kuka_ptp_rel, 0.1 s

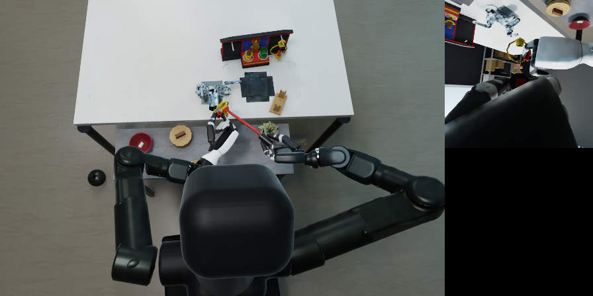R joints -75 -88 91 -33 -121 15 -25, 341 -168 278, 69 57 -44, -68 73 -12, 21, tips -32 64 206, -23 102 200, -28 70 135, -50 80 129, -71 91 124. L joints -65 21 -93 -18 135 -19 -63, 473 -29 204, 100 2 3, 2 -99 -16, 13, tips 14 67 212, 7 102 208, 19 64 148, 41 72 143, 64 83 142. Camera 33 -11 1188, 30 -2 -95, -6 -100 0

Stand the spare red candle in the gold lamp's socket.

R: GRIP(0.0)
L: PTP_REL {A1 -0.25, A2 -0.23, A3 0.12, A4 0.79, A5 -0.04, A6 0.25, A7 0.49}
L: GRIP(0.0)
